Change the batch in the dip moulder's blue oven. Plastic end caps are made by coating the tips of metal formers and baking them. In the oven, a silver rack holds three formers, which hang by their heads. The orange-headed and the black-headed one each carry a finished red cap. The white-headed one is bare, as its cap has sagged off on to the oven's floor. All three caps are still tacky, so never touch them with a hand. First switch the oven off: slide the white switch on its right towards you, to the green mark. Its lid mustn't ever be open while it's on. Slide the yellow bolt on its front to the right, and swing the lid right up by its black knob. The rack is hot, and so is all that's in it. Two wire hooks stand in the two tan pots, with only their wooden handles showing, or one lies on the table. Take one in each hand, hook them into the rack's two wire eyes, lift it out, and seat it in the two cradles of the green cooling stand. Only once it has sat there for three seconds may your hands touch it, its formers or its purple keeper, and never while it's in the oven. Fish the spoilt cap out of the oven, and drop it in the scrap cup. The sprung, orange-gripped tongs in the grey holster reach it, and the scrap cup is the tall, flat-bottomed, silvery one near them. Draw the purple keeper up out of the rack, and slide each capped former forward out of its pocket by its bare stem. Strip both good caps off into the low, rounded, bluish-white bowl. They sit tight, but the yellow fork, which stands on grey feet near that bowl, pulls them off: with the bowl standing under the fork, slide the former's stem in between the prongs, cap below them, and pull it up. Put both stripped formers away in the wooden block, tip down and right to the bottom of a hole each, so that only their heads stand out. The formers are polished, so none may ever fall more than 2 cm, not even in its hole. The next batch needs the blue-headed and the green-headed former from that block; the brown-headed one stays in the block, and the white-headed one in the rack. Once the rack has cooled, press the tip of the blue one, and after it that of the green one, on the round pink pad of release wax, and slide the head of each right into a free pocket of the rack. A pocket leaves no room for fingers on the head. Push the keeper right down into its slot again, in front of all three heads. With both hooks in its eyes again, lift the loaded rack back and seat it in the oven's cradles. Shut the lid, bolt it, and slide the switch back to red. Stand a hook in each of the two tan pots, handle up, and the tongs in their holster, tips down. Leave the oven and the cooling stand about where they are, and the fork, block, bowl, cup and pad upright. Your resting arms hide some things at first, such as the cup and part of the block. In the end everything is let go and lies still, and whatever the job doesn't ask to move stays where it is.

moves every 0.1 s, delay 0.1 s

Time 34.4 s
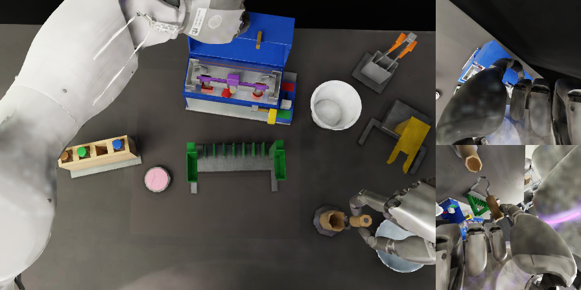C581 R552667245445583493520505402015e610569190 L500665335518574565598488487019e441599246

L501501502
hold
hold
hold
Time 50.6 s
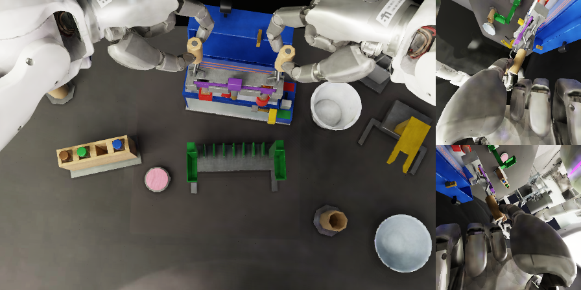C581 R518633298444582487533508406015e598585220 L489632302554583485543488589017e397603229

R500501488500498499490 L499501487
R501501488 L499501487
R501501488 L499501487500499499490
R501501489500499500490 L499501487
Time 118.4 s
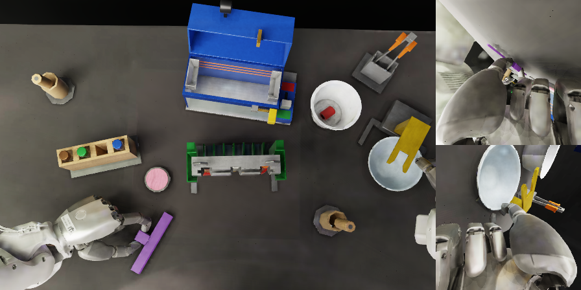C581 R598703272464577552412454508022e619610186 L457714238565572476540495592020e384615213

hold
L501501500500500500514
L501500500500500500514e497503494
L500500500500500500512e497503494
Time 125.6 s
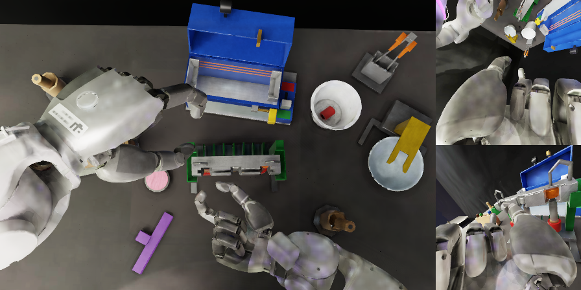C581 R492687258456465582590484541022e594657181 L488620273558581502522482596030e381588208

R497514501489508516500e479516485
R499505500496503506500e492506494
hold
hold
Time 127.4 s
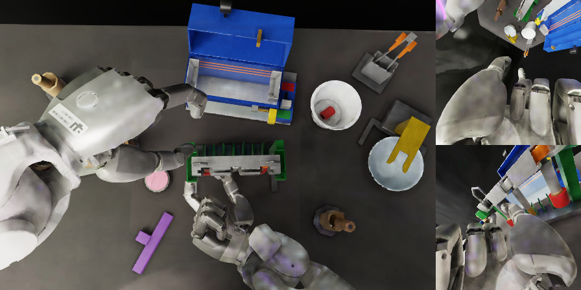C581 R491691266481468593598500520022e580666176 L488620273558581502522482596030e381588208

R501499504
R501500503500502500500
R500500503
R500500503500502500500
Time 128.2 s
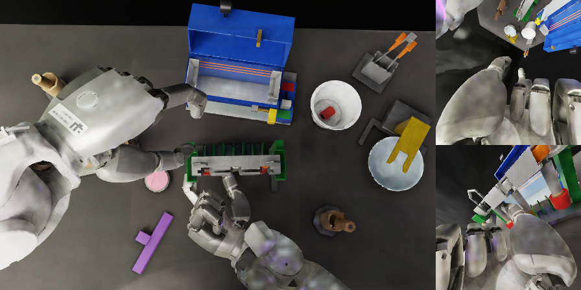C581 R491691269487468594599501514022e578667177 L488620273558581502522482596030e381588208

R500499504
R501500503501502499500
R501500502501501499477
R500500500500500500477
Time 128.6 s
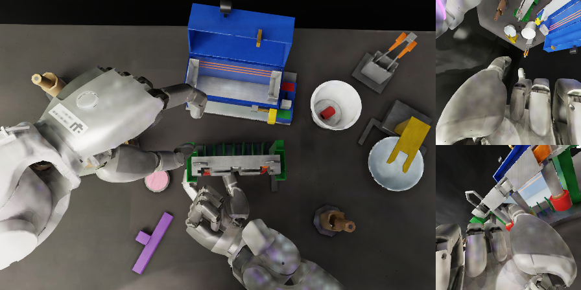C581 R491691270489467594599500511011e577668177 L488620273558581502522482596030e381588208

R500500500500500500491
R500500500500500500491
R500500500500500500491
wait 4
R500499495500497500491
R500499491500495500491
R500500494500497500491
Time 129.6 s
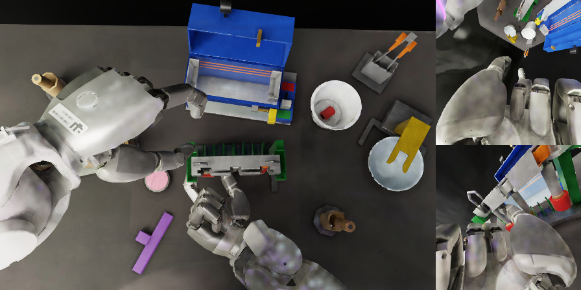C581 R491691268486467593599500515011e578667177 L488620273558581502522482596030e381588208

R500500494500496500491
R500499492500495500491
R500500493500496500491
R500500494500496500491
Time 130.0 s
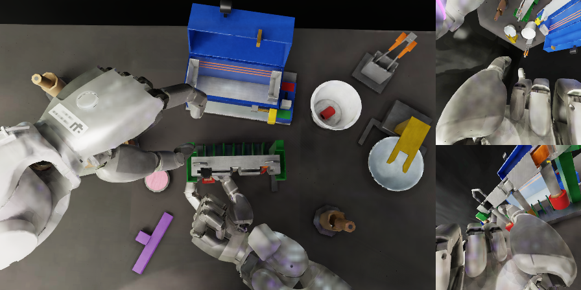C581 R491691265480467592598500521011e581666176 L488620273558581502522482596030e381588208

R500500494500496500491
R500500494500497500491
R500500495500497500491
R500500495500497500491
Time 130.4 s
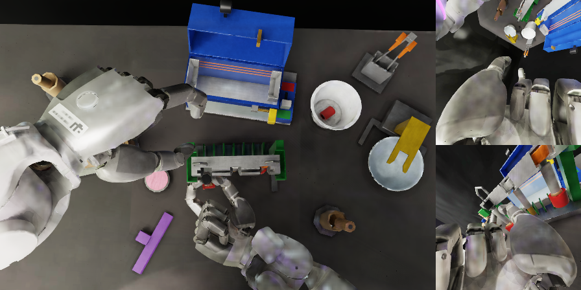C581 R491691263475467591596500526011e583665176 L488620273558581502522482596030e381588208

R500499496500497500491
R500499497
R500500498500498500491
R500500497
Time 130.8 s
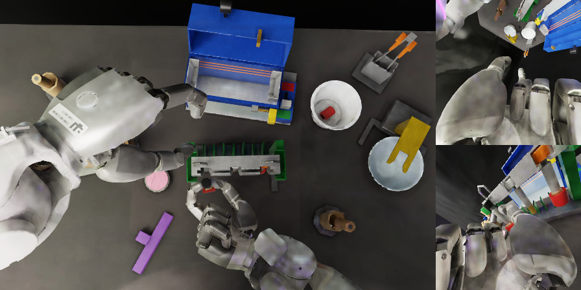C581 R491691261472467590595500530011e584664176 L488620273558581502522482596030e381588208

R500500497500498500491
R500500496
R501500497500498500491
R500500497
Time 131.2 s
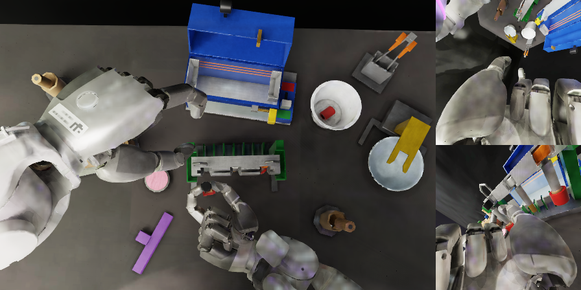C581 R491691260469467589595500533011e585663176 L488620273558581502522482596030e381588208

R500499497500498500491
R500499496500497500491
R500500496
R500500498
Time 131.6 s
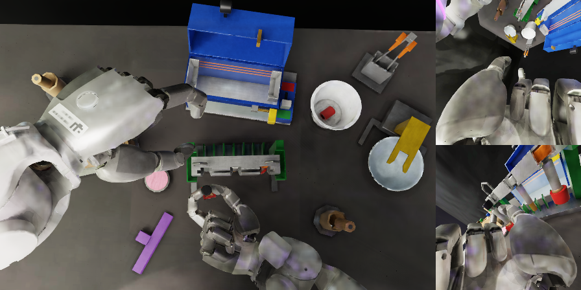C581 R491691258467468588594500535011e587663176 L488620273558581502522482596030e381588208

hold
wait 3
R508498500498501502491e505498496
R529494499495505505491e514492485
R552489497492509509491e525483473
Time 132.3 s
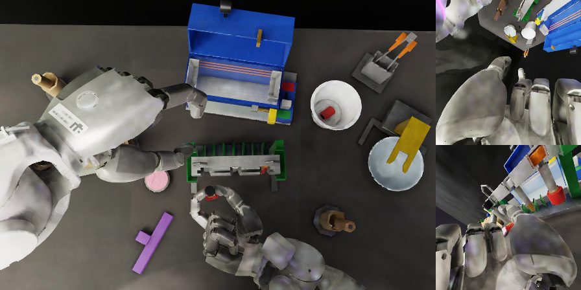C581 R497689258471470591595505532011e591660172 L488620273558581502522482596030e381588208

R566482494491512511491e532474466
R568475491491512511491e534466465
R560470488492509511491e533461471
R546468487494505509491e529460479
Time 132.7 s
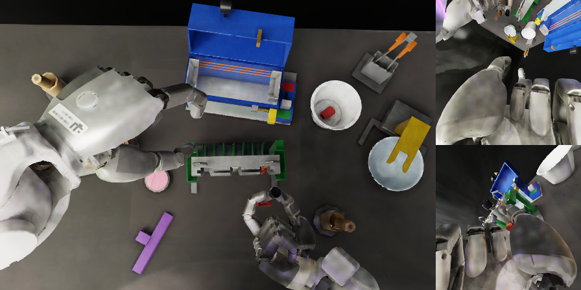C581 R525678255492479597596526514011e603648160 L488620273558581502522482596030e381588208

R529472490496503507491e521467488
R514483494498501504491e512480495
R505494497e504492498
hold
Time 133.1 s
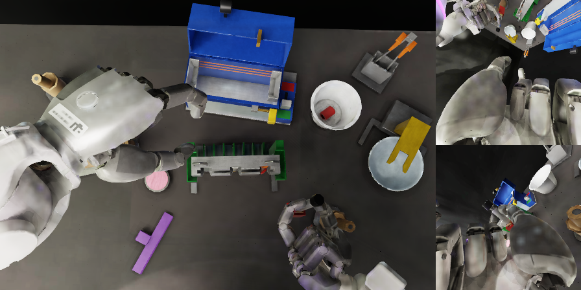C581 R533670252495482598594532510011e610638156 L488620273558581502522482596030e381588208

hold
hold
hold
R524506510500506497491e504494501
R578513530502519489491e512480505
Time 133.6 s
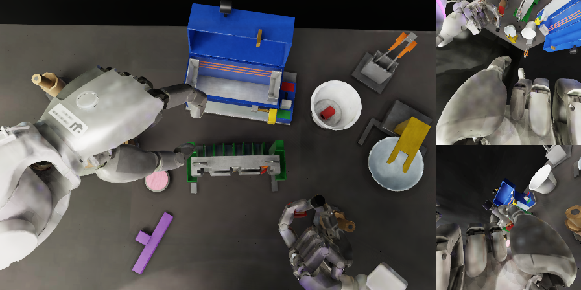C581 R538671254499482598595531507011e611635156 L488620273558581502522482596030e381588208

R616507540505527483491e517469509
R593496530505521486491e513474508
R538496511502509494491e505489503
R507500501
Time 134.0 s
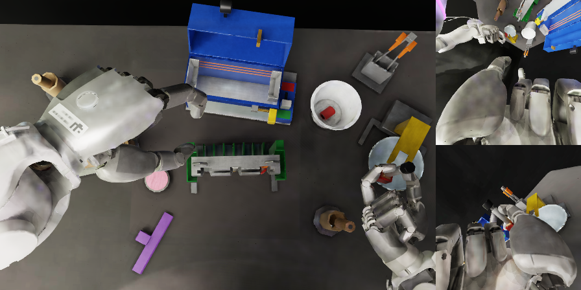C581 R573672266523474594597514480011e615628158 L488620273558581502522482596030e381588208

hold
hold
hold
R507516499499506495491e494513496
R516545496498517488491e481536491
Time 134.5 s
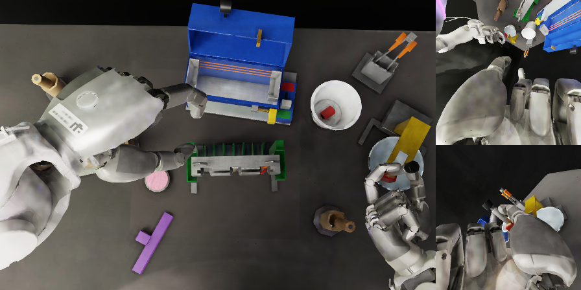C581 R574675266526474593597510476011e614630158 L488620273558581502522482596030e381588208

R511548495498518489491e477540493
R501521498499508496491e488519497
R500503500
hold
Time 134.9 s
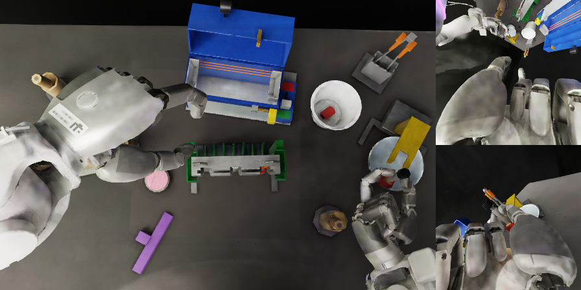C581 R577687265538473589592500461011e609640156 L488620273558581502522482596030e381588208

hold
hold
hold
hold
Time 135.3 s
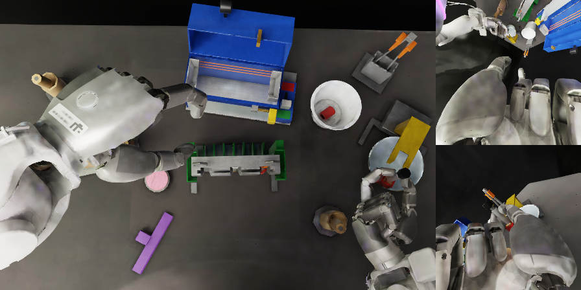C581 R577687265538473588592500461011e608641156 L488620273558581502522482596030e381588208

R503499505503503498491
R506498509506507497491
R505498508506506498491
R504500508502502500491
R505500508
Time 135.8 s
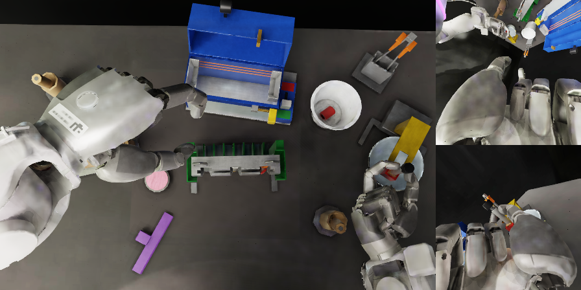C581 R579686268543466584589500455011e605645157 L488620273558581502522482596030e381588208

R505499508
R504500507
R504500506
R504500506
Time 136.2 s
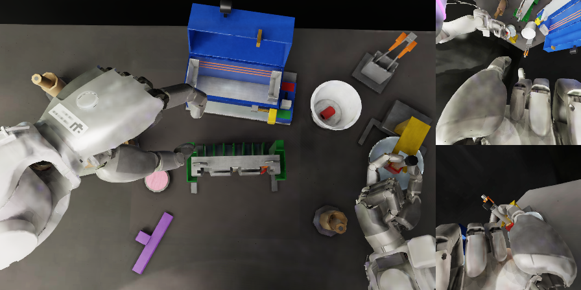C581 R581686271543466584589500455011e605645158 L488620273558581502522482596030e381588208

R503500506
R503500505
R503500504
R503500504
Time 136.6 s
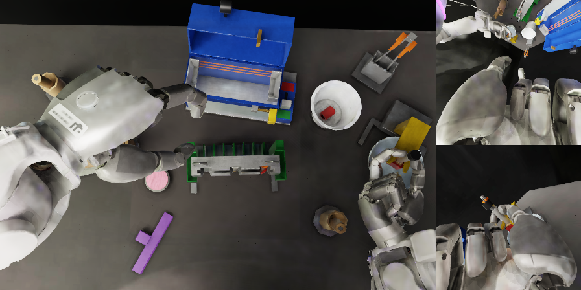C581 R582686273543466584589500455011e605646159 L488620273558581502522482596030e381588208

R501497502
R500494501
R501494500
R500494500
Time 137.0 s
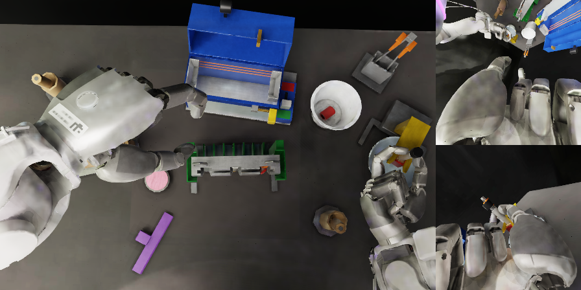C581 R583684274543466584589500455011e606645160 L488620273558581502522482596030e381588208

R500493500
R501494500
R501497500
hold
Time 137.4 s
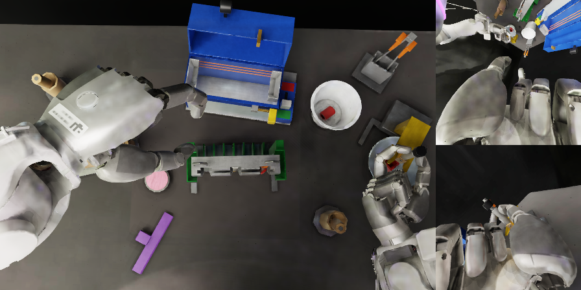C581 R582682274543466584589500455011e607643159 L488620273558581502522482596030e381588208

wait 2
R500494500
R500488500
R501490500
R501490500
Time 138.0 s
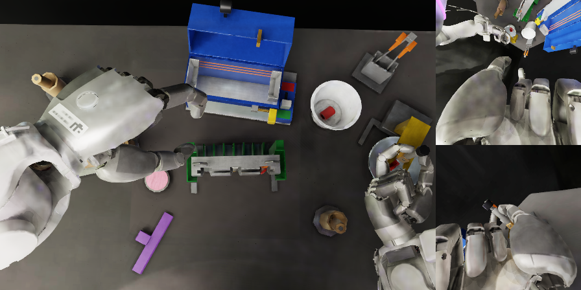C581 R583678274543466584589501455011e608641159 L488620273558581502522482596030e381588208

R500488500
R500493500
hold
hold
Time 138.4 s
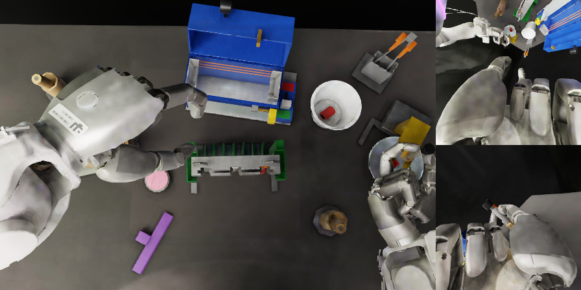C581 R583675274543466584589501455011e609640159 L488620273558581502522482596030e381588208

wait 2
R496499503501499500491e499503502
R483496509501495501491e497506506
R466491516502488503491e496509511
R451484521503483504491e494512517
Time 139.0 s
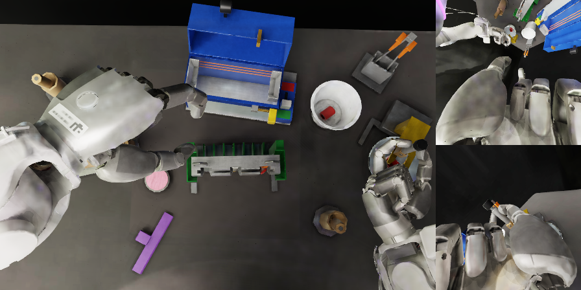C581 R575674278536466587593504463011e608642163 L488620273558581502522482596030e381588208

R438478524503478504491e493514523
R426471523504474504491e491514529
R419465518505471503491e490513534
R415461511505469502491e489510538
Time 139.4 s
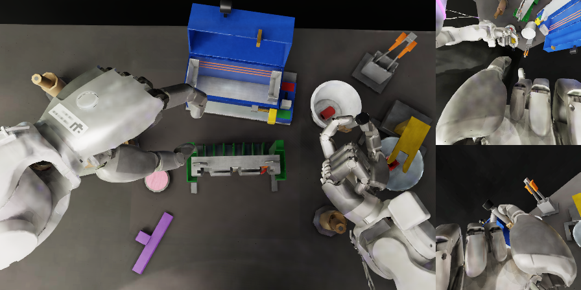C581 R543662287502462593599510502011e605647174 L488620273558581502522482596030e381588208

R415459503505468500491e489506541
R418459494506468497491e489501543
R426462487506469495491e489497542
R436467482505472493491e489494538
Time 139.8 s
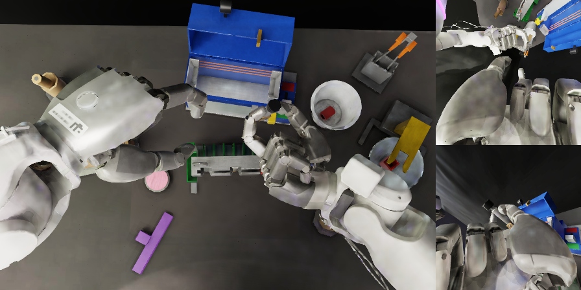C581 R508645284458457579587505549011e600648191 L488620273558581502522482596030e381588208

R447474479504476492491e490491534
R459480480504480493491e492491528
R472487484503486494491e494492520
R485493491502492496491e497495511
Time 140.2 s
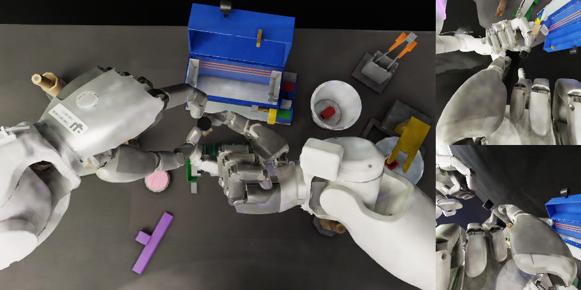C581 R489636276432459560568493573011e596645203 L488620273558581502522482596030e381588208

R494497497501497498491e498498505
hold
hold
hold
